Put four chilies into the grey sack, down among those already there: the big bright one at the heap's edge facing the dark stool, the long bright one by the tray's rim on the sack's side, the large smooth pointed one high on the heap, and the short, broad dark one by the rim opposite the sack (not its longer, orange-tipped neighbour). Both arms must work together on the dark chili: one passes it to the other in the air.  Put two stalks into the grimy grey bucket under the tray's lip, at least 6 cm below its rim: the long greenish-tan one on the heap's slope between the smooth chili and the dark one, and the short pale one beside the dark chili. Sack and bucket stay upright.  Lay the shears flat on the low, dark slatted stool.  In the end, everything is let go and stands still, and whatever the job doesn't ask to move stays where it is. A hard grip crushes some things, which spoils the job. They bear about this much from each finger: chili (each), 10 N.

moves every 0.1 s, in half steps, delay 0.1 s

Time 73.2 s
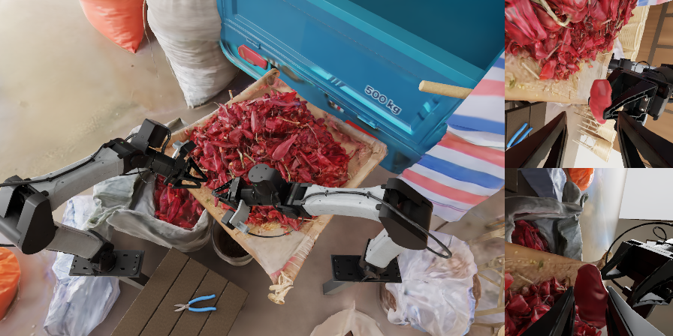C561 R478697331412544517457410509030 L469693339586548481548412494050

L500486506506498500500
L500492504
L499492503
L499494498
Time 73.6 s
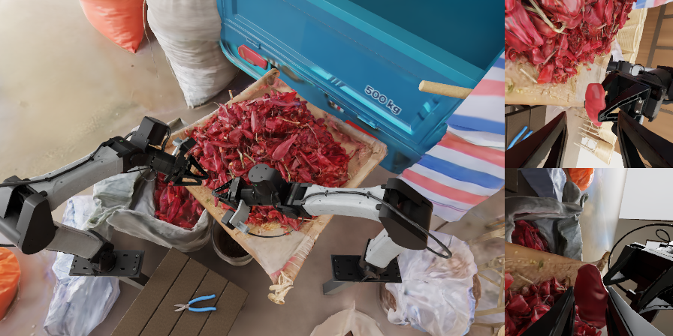C561 R478697331412544517457410509030 L469692341586549483548413492050

L499496498
L499496498
hold
hold
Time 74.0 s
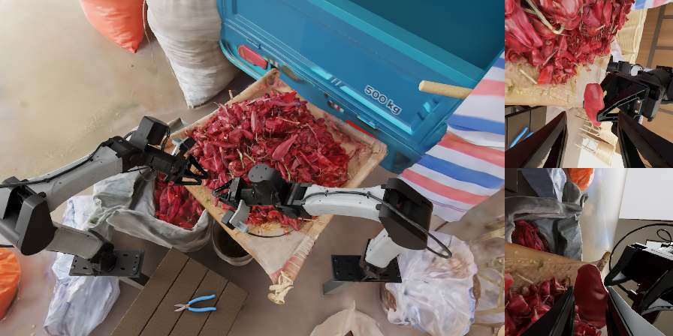C561 R478697331412544517457410509030 L469691341586549483548413491050

hold
L512508493
L526518488
L535526485
L531540480491498503500
L525550482488496507500
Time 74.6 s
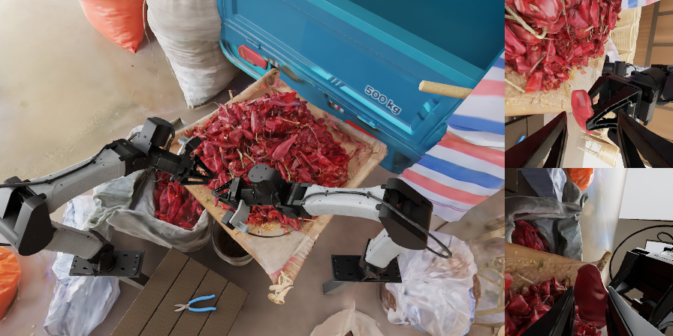C561 R478697331412544517457410509030 L475689339588546484544411486050

L520554486486496509500
L510552492487496511500
L509554495487496511500
L509554495489496511500
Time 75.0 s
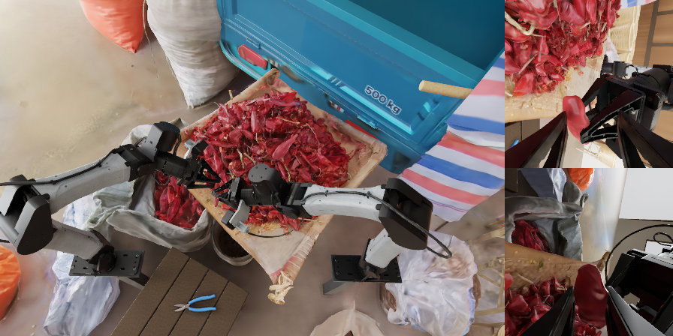C561 R478697331412544517457410509030 L479691338588546484544411487050

L508552493488498509500
L508552493489498511500
L510552492490498508500
L509550490490500508500
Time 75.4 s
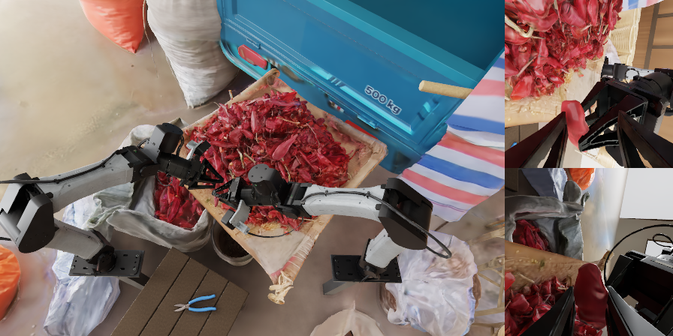C561 R478698331412544518457410509030 L481692338588546486544411487050

R499496498 L510548488488500509500
R499496498 L511548485489502511500
R499494498 L508548486489502511500
R499494498 L505546485490502508500
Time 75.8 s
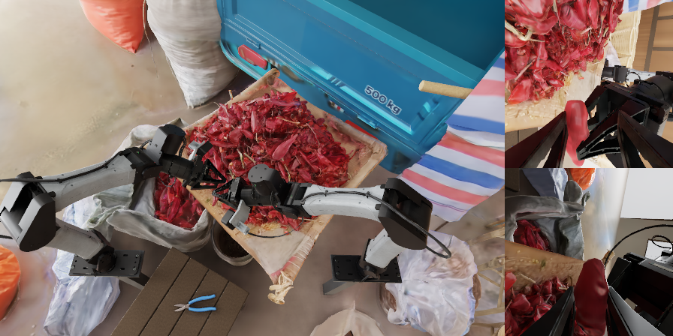C561 R478698331412544517457410509030 L482693338587546486545412488050

R500496500 L502540489489502506495
L500536489491502505495
L500536489491502505495
L500534489491502505495
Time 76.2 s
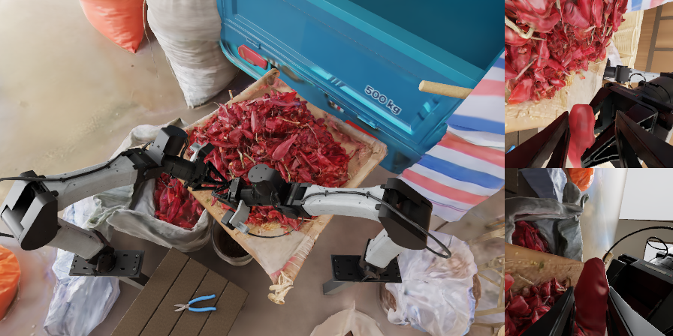C561 R478697331412544517457410509030 L483694338587547486546412489044

L498530488491502505495
L497522491493502505495
R503498503 L498512494496502501495
R501498504 L499506496498502501495
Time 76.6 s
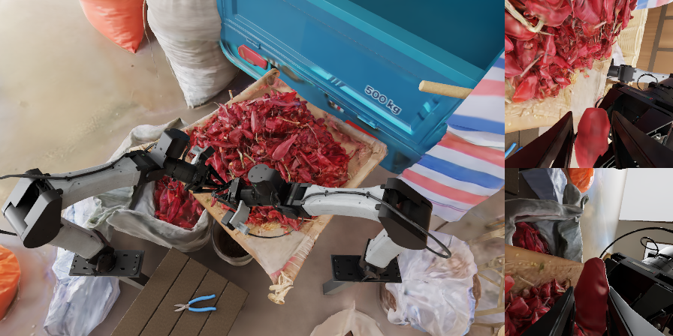C561 R478697330411544516457410509030 L483698337586548484548413491036

R501498504 L499502496500502500495
R501498504 L499500498500502500495
L499502498500502500495
L498502501501500502495
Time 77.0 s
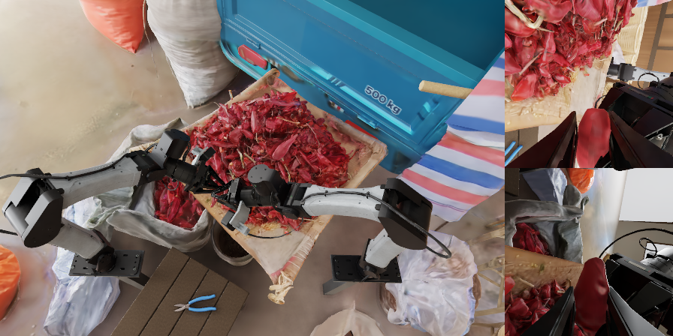C561 R478697330411544515457410509030 L483697336586548483547412492029

L499504503501500502495
L497504503503498501495
L497504503503498501495
L497504503501498502495
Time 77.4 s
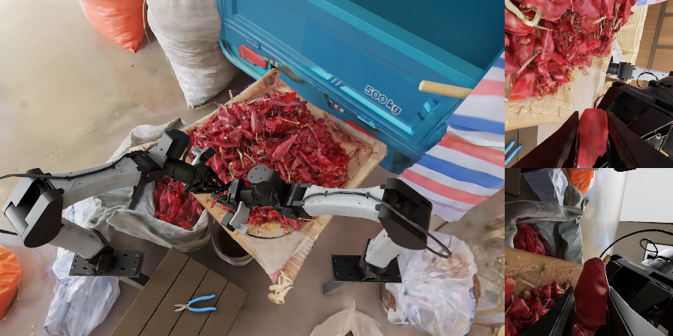C561 R478697329411544515457410509030 L483697336586547483547412492026

L497504503501498502508
L499504503
L499504503
L499504503
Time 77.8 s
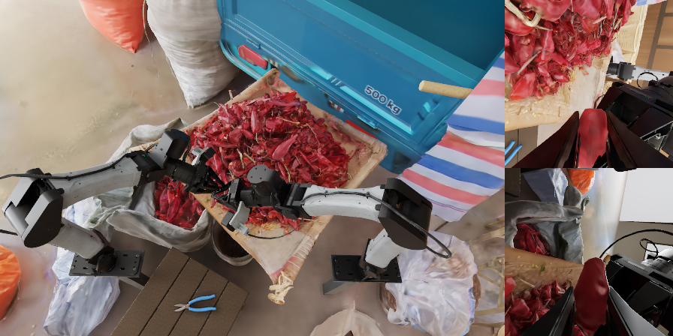C561 R478697329411544515457410509030 L483697336586548483547412491026

L499502503
L499502503
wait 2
R501498502501500502516
R501498502501500502516
R499498498501500502508
L503492497
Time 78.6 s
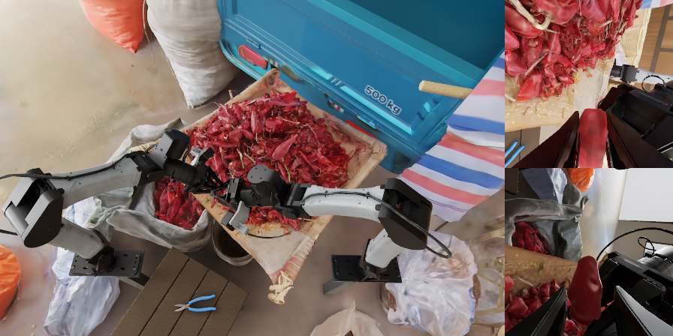C561 R478697330411543516457410508045 L482699337585550485549413492026

L503492497
L503492497
R528490494498500501500 L477480502501502497500
R553478489496502501500 L450470510502502499500
R570474493487512505500 L434470524512498510500
R572490499478522504500 L436462545530496517500
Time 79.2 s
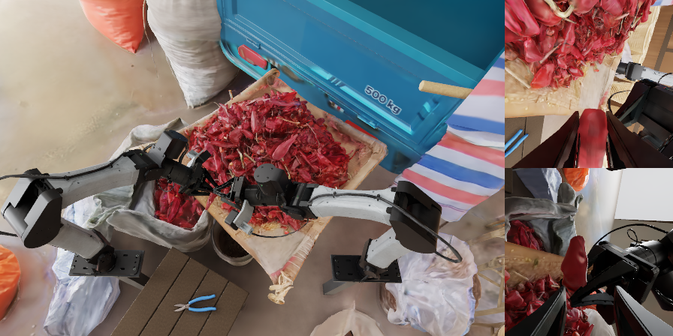C561 R483688329409538519463407507045 L475702336581555481556417499026

R554522508467530504500 L442462562543496523500
R539536513461536504500 L440468574549494529500
R530540519457540505500 L433476578549492533500
R528536517457542510500 L428480580546492538500
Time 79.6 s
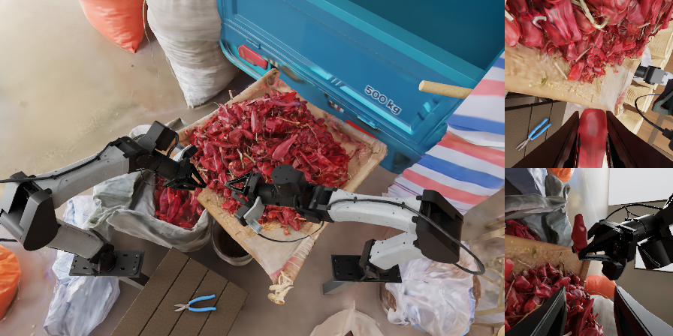C561 R490686332411535529471407524045 L464701341570570488570429492026

R521532509468530506500 L450476566540494526500
R521534509468528506500 L445478565536496527500
R521534505468528506500 L432482564530494534500
R517534500472522504500 L440482563528494528500
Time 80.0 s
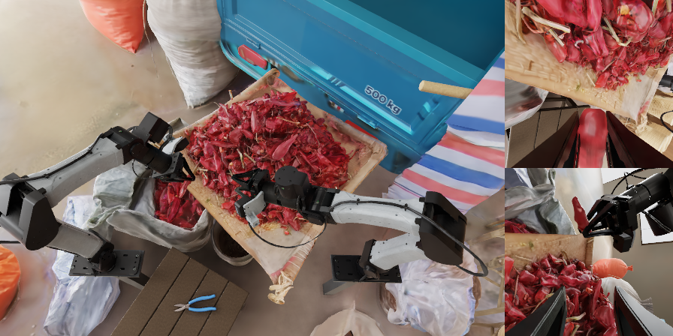C561 R493686336415533541484410540045 L455700347558582497581443485026

R516532498472522506500 L437486566526496531500
R517534500470524507500 L428488563523496534500
R516534498470524507500 L424486565523496532500
R515534501470524507500 L419484564523496532500
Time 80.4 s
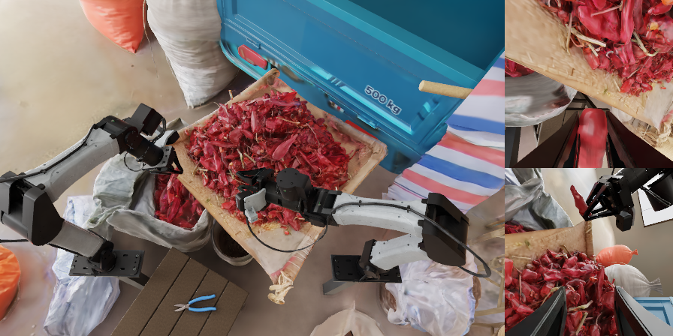C561 R495685338419532548495413550045 L445700353544590503589457483026

R517534500472524506500 L414484562519498534500
R517536500472524506500 L410484563517498534500
R513536495477516502500 L432484553516498526500
R514538497475516503500 L429486550515498524500
